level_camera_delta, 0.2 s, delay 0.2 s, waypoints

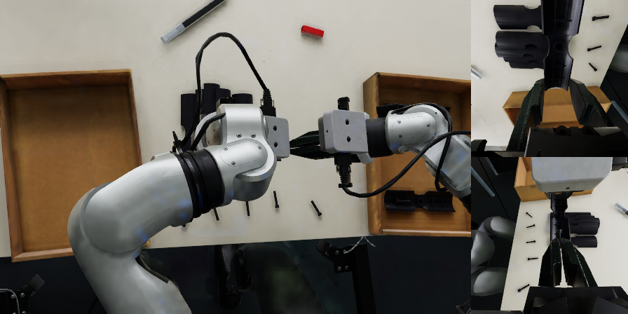R 236 734 116, -79 61 -6, -6 1 100, 2. L 125 756 113, 0 100 0, 5 0 -100, 32. Camera 847, 21 97 13, 98 -21 0

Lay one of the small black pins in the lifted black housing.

R493496501499504502498 L500501500500500500490
